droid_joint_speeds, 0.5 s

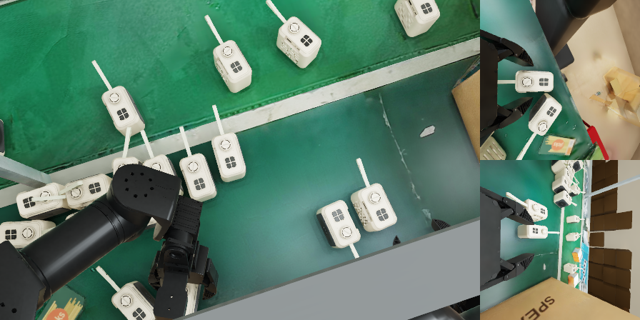R joints 110 -23 -6 -159 -8 -15 -19, 146 -251 136, 87 0 -50, 0 -100 1, 71. L joints 74 144 52 -110 1 -56 -72, 213 184 70, -40 25 -88, 53 85 0, 75. Camera 244 53 1150, 14 -6 -99, -40 -92 0

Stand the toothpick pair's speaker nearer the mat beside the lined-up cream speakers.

[0.00, 0.00, 0.00, 0.00, 0.00, 0.00, 0.00, 0.25, 0.01, 0.00, 0.01, 0.00, -0.01, -0.01, 0.00, 0.89]
